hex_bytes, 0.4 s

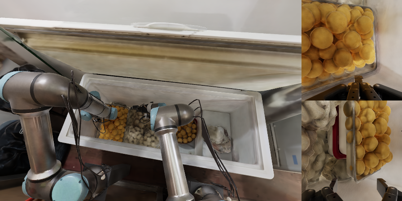R -233 1158 385, -86 50 13, -50 -86 0, 77. L -497 1072 268, -22 92 -32, -20 -36 -91, 1. Camera 1456, -6 92 38, 100 7 0

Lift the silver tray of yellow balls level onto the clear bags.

7F180D8578008008001D37E57F78507DE8057EAFEF
